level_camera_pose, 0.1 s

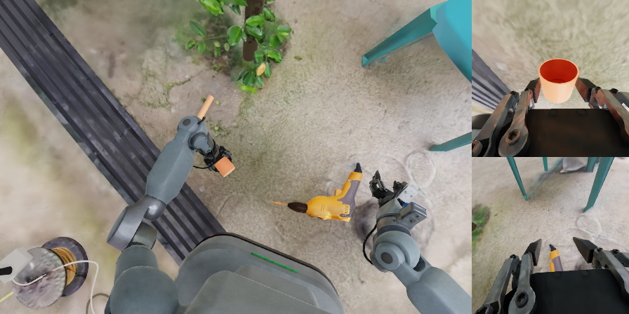R 369 954 14, 24 76 61, 85 14 -51, 66. L -185 1139 64, 21 91 -34, 78 6 63, 61. Camera 1189, -12 99 9, 99 12 0
R592739253524576561585514449066 L454785266521591466578506563061

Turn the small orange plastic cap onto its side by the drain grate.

L453787265521591465578507563020
